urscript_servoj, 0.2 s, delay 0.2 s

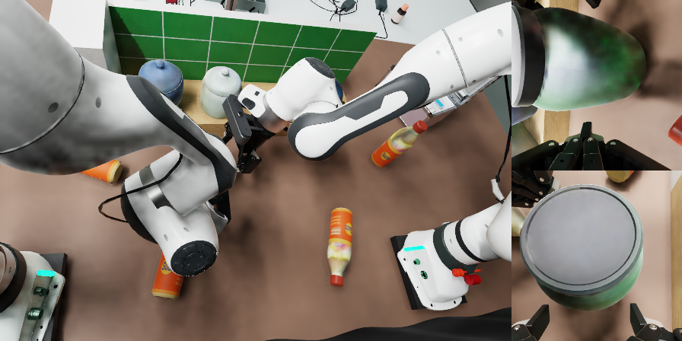R joints 23 34 38 -122 4 166 -53, 283 65 92, -11 44 -89, 97 23 -1, 90. L joints -29 3 -49 -156 78 131 -66, 218 192 103, 71 6 -70, -68 -16 -71, 0. Camera -121 199 815, 44 -25 -86, -10 -97 23
servoj([0.4029, 0.5899, 0.6573, -2.1231, 0.0653, 2.9049, -0.9272]) # right
rq_move(0) # right
servoj([-0.5088, 0.0564, -0.8475, -2.7241, 1.3690, 2.2786, -1.1603]) # left
rq_move(254) # left

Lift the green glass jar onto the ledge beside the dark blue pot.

servoj([0.4583, 0.6309, 0.6164, -2.0844, 0.0463, 2.9233, -0.9060]) # right
servoj([-0.5081, 0.1623, -0.8340, -2.6732, 1.4534, 2.2181, -1.2119]) # left
rq_move(255) # left
